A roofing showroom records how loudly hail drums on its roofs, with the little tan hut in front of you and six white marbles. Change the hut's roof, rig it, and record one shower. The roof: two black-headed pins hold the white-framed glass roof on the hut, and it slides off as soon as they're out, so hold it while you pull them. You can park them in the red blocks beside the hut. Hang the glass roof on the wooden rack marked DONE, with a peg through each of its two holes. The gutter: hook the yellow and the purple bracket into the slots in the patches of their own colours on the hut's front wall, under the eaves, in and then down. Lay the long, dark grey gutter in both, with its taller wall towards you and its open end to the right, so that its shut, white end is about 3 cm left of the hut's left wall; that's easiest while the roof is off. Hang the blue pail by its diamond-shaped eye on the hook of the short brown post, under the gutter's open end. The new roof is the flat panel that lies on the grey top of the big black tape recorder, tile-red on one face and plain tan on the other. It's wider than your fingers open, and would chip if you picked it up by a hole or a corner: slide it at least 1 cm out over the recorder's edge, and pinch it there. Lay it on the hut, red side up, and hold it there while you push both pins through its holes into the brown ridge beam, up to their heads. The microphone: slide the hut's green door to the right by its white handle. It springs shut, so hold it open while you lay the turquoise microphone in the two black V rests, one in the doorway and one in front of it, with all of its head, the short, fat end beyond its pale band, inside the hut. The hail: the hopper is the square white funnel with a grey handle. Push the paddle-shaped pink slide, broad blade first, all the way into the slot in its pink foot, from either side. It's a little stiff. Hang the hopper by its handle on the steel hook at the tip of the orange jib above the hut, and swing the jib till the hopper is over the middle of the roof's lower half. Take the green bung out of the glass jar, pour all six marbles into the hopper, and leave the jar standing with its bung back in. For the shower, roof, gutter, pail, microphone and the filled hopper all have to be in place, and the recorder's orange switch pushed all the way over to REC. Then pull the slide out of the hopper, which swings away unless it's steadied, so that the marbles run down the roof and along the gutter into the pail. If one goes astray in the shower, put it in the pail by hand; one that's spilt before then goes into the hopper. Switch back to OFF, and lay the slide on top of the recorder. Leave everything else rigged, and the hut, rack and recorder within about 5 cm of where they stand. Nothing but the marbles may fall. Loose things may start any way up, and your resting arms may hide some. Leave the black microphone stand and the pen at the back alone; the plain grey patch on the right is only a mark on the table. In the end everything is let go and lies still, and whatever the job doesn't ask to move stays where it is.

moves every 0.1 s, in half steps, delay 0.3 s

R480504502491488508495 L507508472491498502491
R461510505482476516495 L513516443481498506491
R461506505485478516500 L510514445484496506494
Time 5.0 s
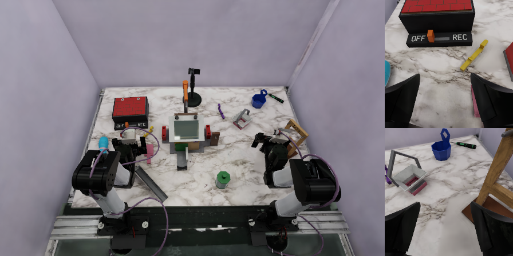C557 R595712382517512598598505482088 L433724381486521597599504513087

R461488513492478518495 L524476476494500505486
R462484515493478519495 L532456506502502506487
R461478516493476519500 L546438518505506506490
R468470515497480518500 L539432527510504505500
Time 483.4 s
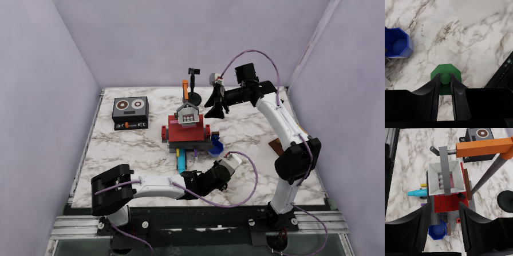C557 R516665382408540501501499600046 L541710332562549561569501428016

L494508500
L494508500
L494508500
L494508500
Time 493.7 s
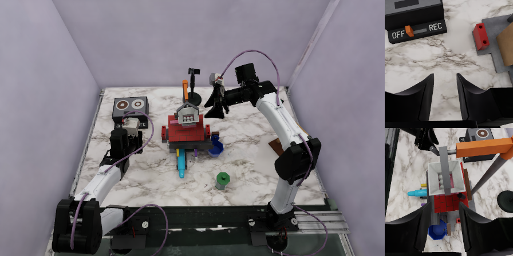C557 R516665382408540501501499600046 L441712374507549587600501491038

L456466595517490498500
L464470580516492500500
L465472579516492500500
L464470577516492500500
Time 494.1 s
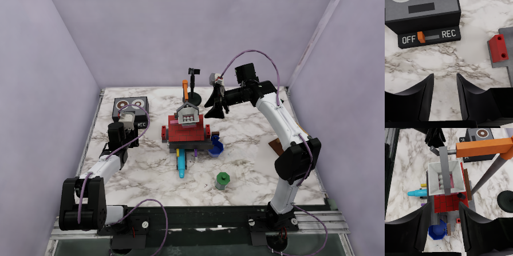C557 R516665382408540501501499600046 L434714383501550587600501498038

L460470581516490500500
L461470574513490499500
L472468562513492499500
L477470550513494499500
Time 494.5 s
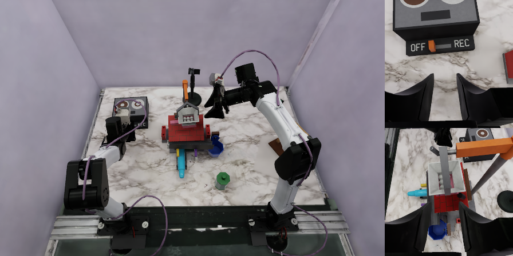C557 R516665382408540501501499600046 L428718391496550586600501504038

L482474540510496499500
L485480534509496498500
L487478533509496498500
L489476533510496499500
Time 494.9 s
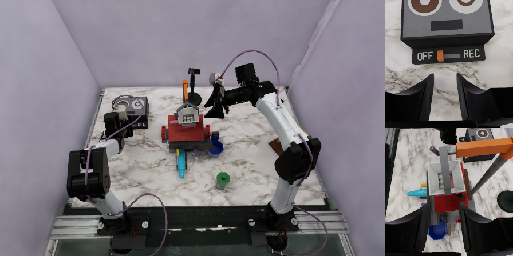C557 R516665382408540501501499600046 L423720397493551586600501507038

L488476532510496499500
L489476533510496499500
L489472533510498499500
L491468532510498499500
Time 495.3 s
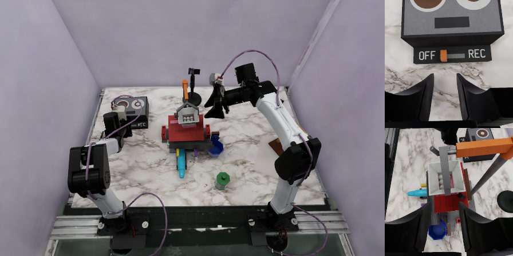C557 R516665382408540501501499600046 L422723398492553585600501509038

L494462529513498499500
L495462528513498499500
L498464525510498499500
L498464525510498499500
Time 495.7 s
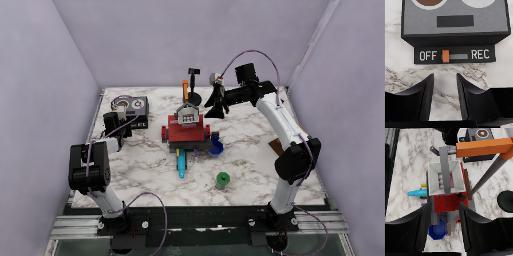C557 R516665382408540501501499600046 L420724399491554584600501509038

L498464525510500499500
L498466525510500499500
L499466523510500499500
L499466523510498499500
L497468524510498499500
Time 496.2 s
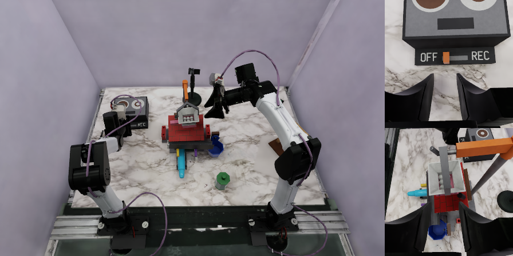C557 R516665382408540501501499600046 L420724399491553584600501510038

L499468523510498499500
L499468523510500499500
L499468523510500499500
L500466524510500499500
L499468523510498499500
L497468524510498499500
L499468523510498499500
L499468523510498499500
L499468523510500499500
L499468523510500499500
L499468523510500499500
L499468523510498499500
L499468523510498499500
L497470521510498499500
L499472520509500498500
L500474518509500498500
L498472540516498500500
L496472562521498500500
L496486571518498500500
L499500568516498500500
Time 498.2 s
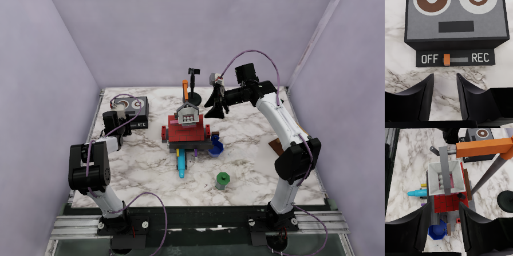C557 R516665382408540501501499600046 L420723400491552585600501510038

L514504549511498498500
L530504537507498496500
L544492528507498496500
L555480529510498496500
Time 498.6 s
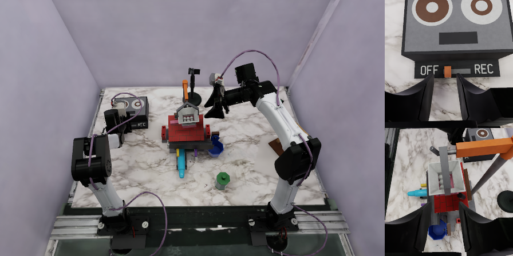C557 R516665382408540501501499600046 L419726407490550586599501510038

L541474525510498496500
L534474523510496496500
L531476520509498498500
L538478519509498498500
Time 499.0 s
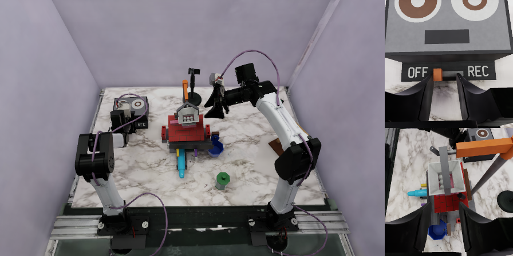C557 R516665382408540501501499600046 L424730408490551585599501511038

L537478521507500496500
L533480519507500496500
L529482517507502496500
L530484516507502496500
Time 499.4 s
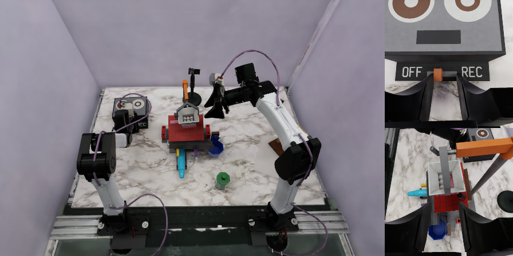C557 R516665382408540501501499600046 L427730408488551585599502512038

L534486515504504496500
L536486514504504496500
L530486513504504496500
L525486513504502496500
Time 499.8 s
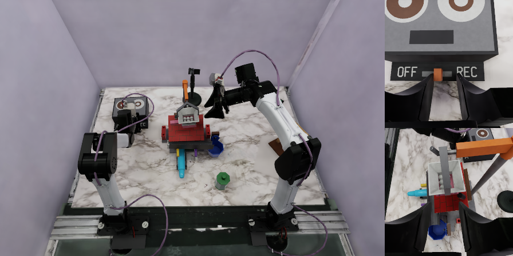C557 R516665382408540501501499600046 L429730408488551585599502512038

L519486513504502496500
L519486513504502496500
L519486513504502496500
L519486513504502496500
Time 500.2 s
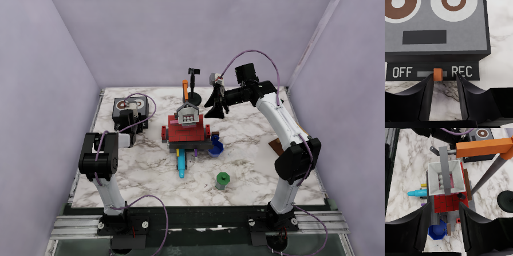C557 R516665382408540501501499600046 L431730409489551586599502511038

L519486513504502496500
L519486513504502496500
L520486514504502496500
L518486514504502496500
L511488512
L509488510
L509488510
L509488510
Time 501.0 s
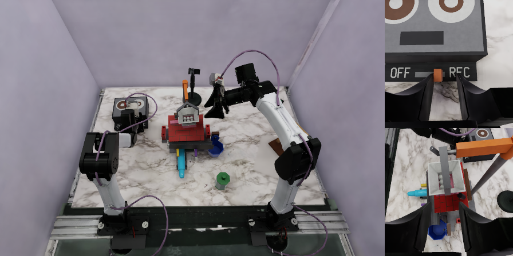C557 R516665382408540501501499600046 L432729409489550586599502512038

L509488510
L509488510
L509488510
L509490508
L510492505
L510494505
L510494505
L508494503
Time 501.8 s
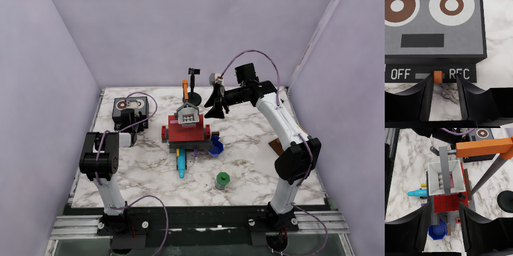C557 R516665382408540501501499600046 L432729410489550586599502512038

L508494503
L510494505
L510494505
R500502497497498500500 L495492486497502500500
R500502494494496500500 L482492465491502502500
R499502496493494501500 L489474451490504501500
R499500496493492501500 L497456439490508501500
R500500494491490502500 L518444436493524498500
R501500492491490502500 L535448440496538498500
R501496492491488502500 L545464439493552498500
R501496492490486504500 L548480434492558499500
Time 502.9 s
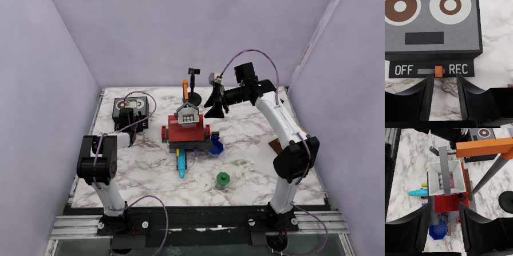C557 R516665382408540499500501600046 L433724407491551586599501510038

R492496497493486504500 L545478436493558501500
R485500498493488504500 L545466442497558500500
R479510497494492502500 L544456447500558500500
R473514497494496502500 L544450450501558501500
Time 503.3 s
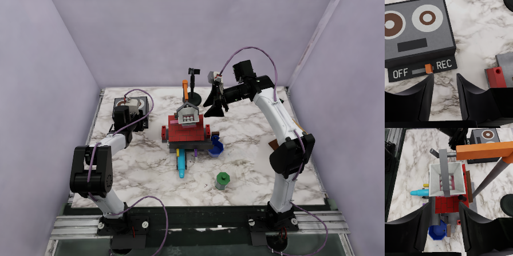C557 R515664383408539495495502600046 L440714402511549586599498488038

R472514493 L543448452503558500500
R468516491 L544446450503558500500
R467510489 L545452445501558499504
R467500489 L543458440500558500500
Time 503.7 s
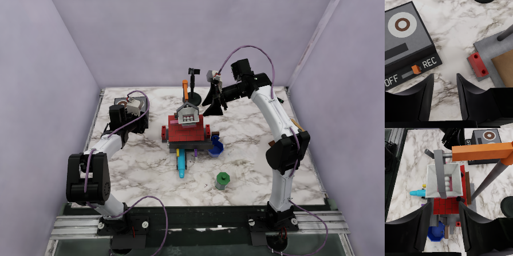C557 R514666385408539493493503600046 L447707397536548580592496461038

R472494490500498503500 L545462439499558499505
R479498489 L544464438499558499500
R485500489 L545466436497558497500
R491498490 L544472435496558496500
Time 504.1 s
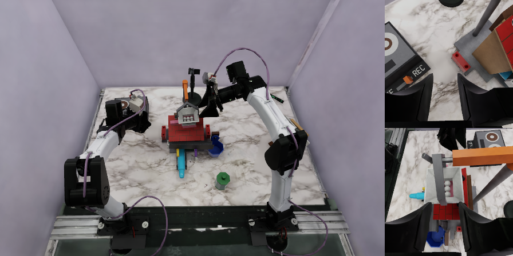C557 R510667384408538491492504600046 L453701393554547570581496441041

R494494490 L547474432495558494500
R494494490 L548478431492558494500
R492494488 L550482429491558492500
R492494488 L550480427489558494500
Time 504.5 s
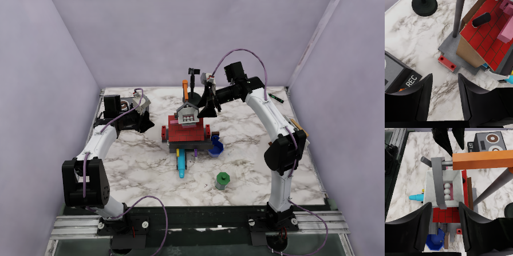C557 R509668384408537491492505600046 L459693388570545556563498423042

R492494488 L551476425491558492500
R495494488 L547474426489556491500
R494494487 L534484436489542491500
R495494488 L532490442489538494500
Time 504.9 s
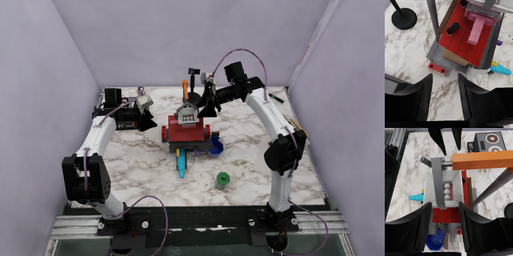C557 R509668384408537491492504600046 L465687384581544538543499410042

R496494490 L530496449488534495500
R498492491 L528494459490528495500
R498492491 L525498468489522494500
R498492491 L519502470489516494500
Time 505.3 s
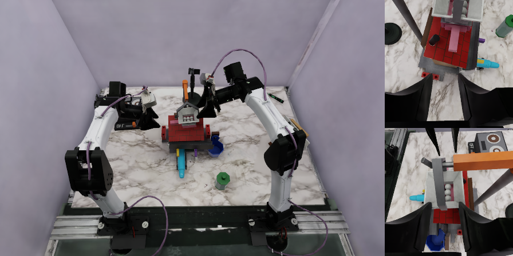C557 R508668384408537490492505600046 L470683380587544522524499403042

R499492493 L518500478489514494500
R499492493 L519500483491512492500
R499490493 L518498484491510492500
R499490493 L517498483489510491500
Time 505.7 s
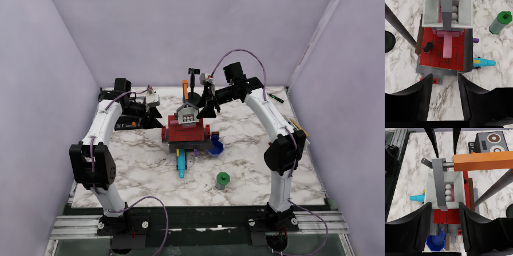C557 R508668383408537490491506599046 L473682380588546513515500401042

R499490493 L513498481489508491500
R499490493 L508500479489506491500
R499490493 L506500476488504492500
R500490494 L506500476488504492500
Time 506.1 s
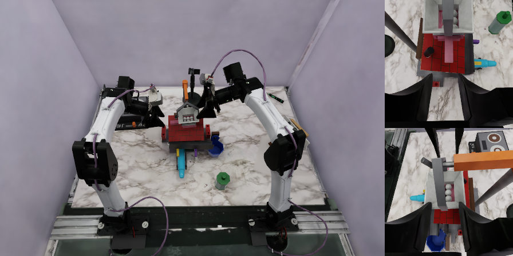C557 R508668383408537490492506599046 L476682381588546511512500401042

R502490496 L506500476489504491500
R501494499 L506500476491504492500
L506500476491504492500
L504500478491504492500
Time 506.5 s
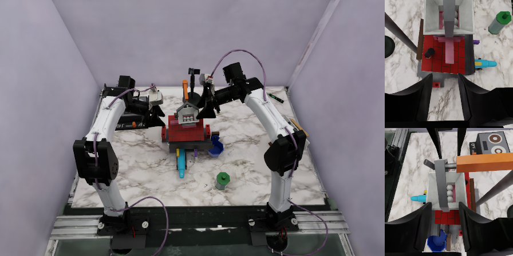C557 R508668383408537490491506599046 L476682381588546510511500401042

L503500476489504491500
L503500476491504492500
L503500476491504492500
L503500476491504492500
L503500476488504492500
L503500476488504492500
L503500479491502492500
L502500485492502494500
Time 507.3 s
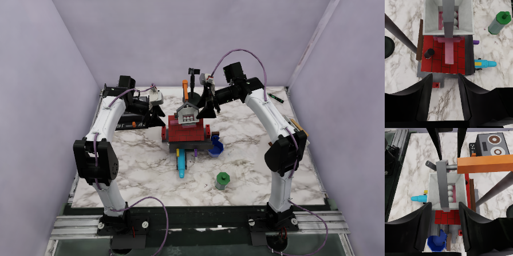C557 R508667383408537490491505599046 L476682381588546510511500401042

L501502486492502494500
L501502486492502494500
L501500486493502495500
L501500486493502495500
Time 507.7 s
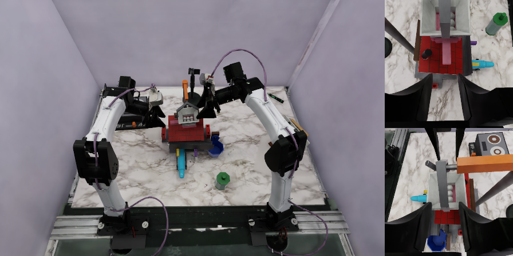C557 R508667383408537490492505600046 L476682380589545508510498401042

L501502486493502495500
L501502486493502495500
L501502486493502495500
L501502486493502495500
L501502486493502495500
L501502486493502495500
L499502490493500495500
L499504493
L500504494
L500506494
L499506496
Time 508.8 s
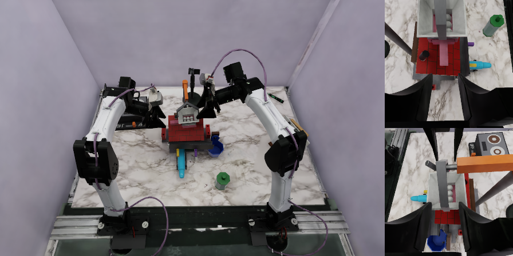C557 R508667383408537490492505600046 L477681379590544507509497400042

R500500500500500500487 L509510498
R500498500500500500487 L519514497
R500500500500500500473 L527518500
R500500500500500500482 L534518502
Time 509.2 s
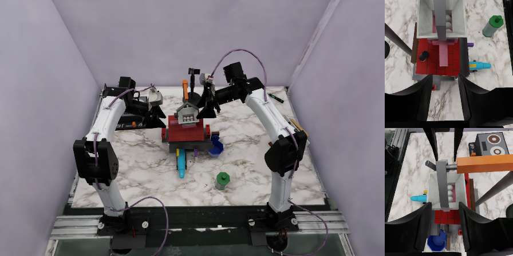C557 R508667383408537490492505600045 L477681379590543507509497400042

R500500500500500500471 L532512506
R500500500500500500482 L525508507
R500500500500500500489 L519506507
R500500500500500500489 L511502506
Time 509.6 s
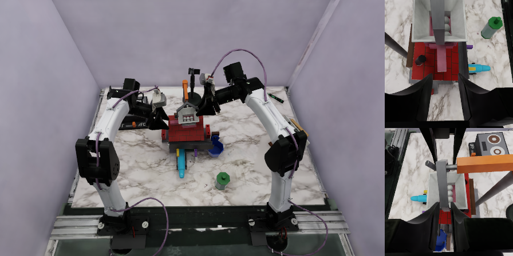C557 R508667383408537490492505600015 L481684378590543505508494400042

R500498500500500500489 L510500505
L511500504
L514502504
L513504502
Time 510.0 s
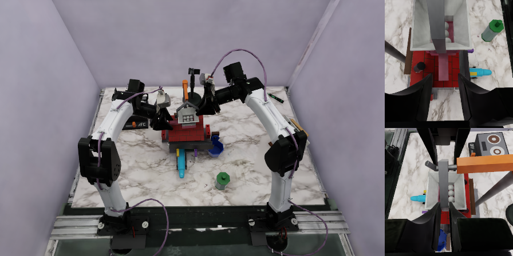C557 R508667383408538490492505600012 L484686379591542504508493401042

L508500503504496504500
L501500504502496506500
L497498503502496506500
L496498504502494506500
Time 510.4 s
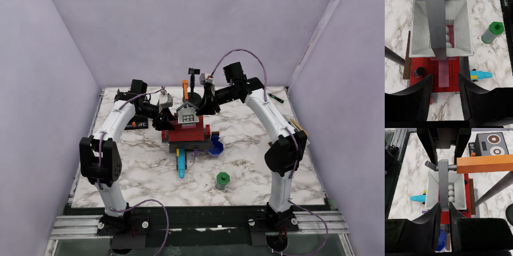C557 R508667383408538490492505600012 L487686379591541504507493400042

L496498504502494506500
L496498504502494506500
L496498504504496504500
L496498504505496506500
L496498504504496504500
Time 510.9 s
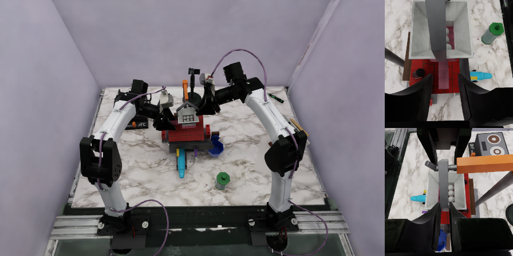C557 R508667383408538490492505600012 L487686379591541504507493401042

L496498501504496504500
L496498501504496504500
L496498501504496504500
L496498501504496504500
L496498501504498504500
